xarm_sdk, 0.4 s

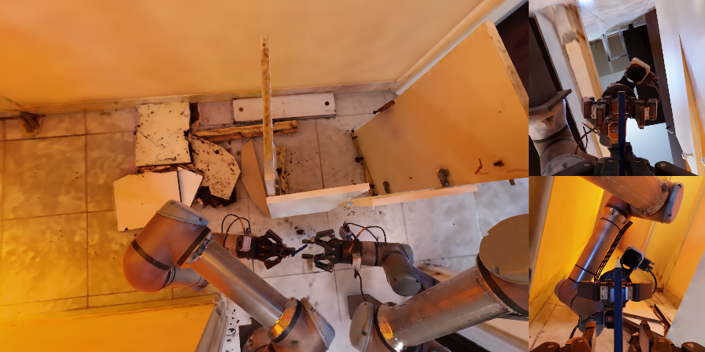R 287 45 286, 14 96 -22, 96 -8 27, 45. L 285 95 308, -16 -94 29, 96 -8 27, 7. Camera 406 214 1241, 14 -6 -99, -9 -99 5
right.set_servo_cartesian([287.4, 45.2, 286.4, 129.1, -69.3, 134.2])
right.set_gripper_position(437)
left.set_servo_cartesian([285.4, 94.9, 308.1, 43.4, 66.7, -53.7])
left.set_gripper_position(71)

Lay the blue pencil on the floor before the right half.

right.set_servo_cartesian([287.0, 48.1, 285.5, 129.8, -69.5, 133.8])
right.set_gripper_position(439)
left.set_servo_cartesian([285.7, 94.4, 308.4, 43.5, 66.7, -53.6])
left.set_gripper_position(3)
